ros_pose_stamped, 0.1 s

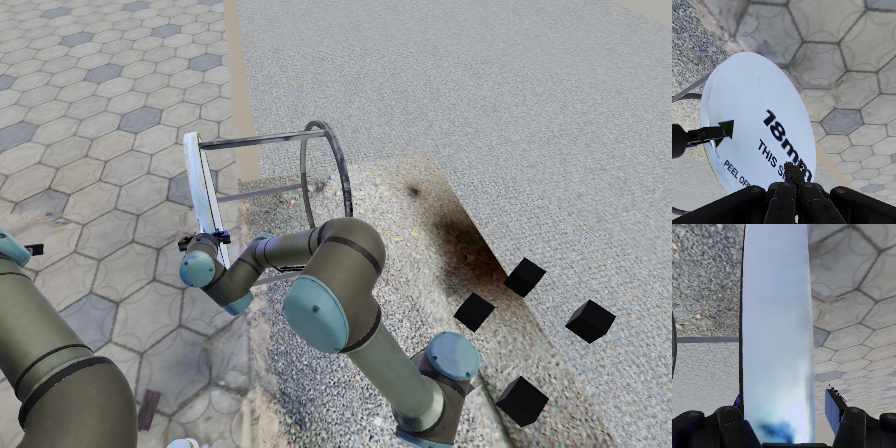R 686 107 490, 81 -18 -56, 28 96 10, 62. L 644 440 716, 46 -55 -70, 77 64 0, 1. Camera -69 118 1321, 53 -34 -77, -54 -84 0
right_pose: {position: {x: 0.6861, y: 0.1069, z: 0.4899}, orientation: {x: 0.147, y: 0.871, z: -0.022, w: 0.468}}
right_gripper: {position: 0.0619}
left_pose: {position: {x: 0.6437, y: 0.4396, z: 0.7162}, orientation: {x: 0.389, y: 0.836, z: -0.164, w: 0.351}}
left_gripper: {position: 0.0008}

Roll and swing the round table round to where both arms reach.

right_pose: {position: {x: 0.6842, y: 0.1052, z: 0.4926}, orientation: {x: 0.148, y: 0.870, z: -0.021, w: 0.471}}
right_gripper: {position: 0.0554}
left_pose: {position: {x: 0.6439, y: 0.4396, z: 0.7162}, orientation: {x: 0.388, y: 0.836, z: -0.164, w: 0.351}}
left_gripper: {position: 0.0004}
